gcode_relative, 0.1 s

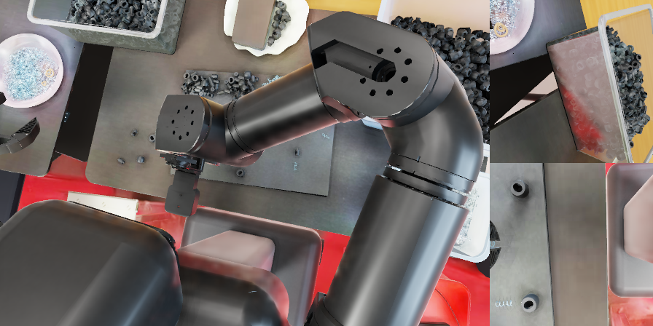R 242 39 42, 0 0 -100, 2 100 0, 5. L 267 438 127, 76 -32 -57, -39 -92 -1, 94. Camera 181 -170 850, 7 18 -98, 19 -97 -16

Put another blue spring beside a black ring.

T1 G91 G1 X-1.7 Y1.4 Z-3.1 A0.1 B0.3 C1.0 S0.0
